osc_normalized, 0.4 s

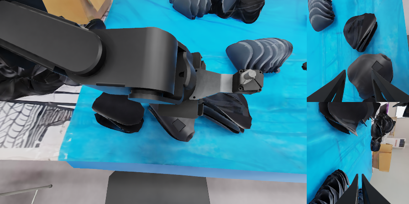R 490 -397 180, 16 88 -45, 13 43 89, 6. L 377 -63 206, 30 -54 -79, -91 10 -41, 44. Base. Camera 217 25 451, 50 0 -86, 0 -100 0

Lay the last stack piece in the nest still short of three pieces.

done
